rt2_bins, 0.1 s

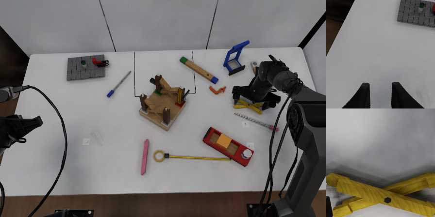R 402 -320 29, 0 0 -100, -30 -95 0, 99. L 239 377 314, 66 20 -72, 29 -96 0, 19. Camera 1 4 861, 43 1 -90, -3 -100 -2

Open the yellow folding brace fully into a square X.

0 128 128 125 128 128 128 2 128 128 128 128 128 128 208
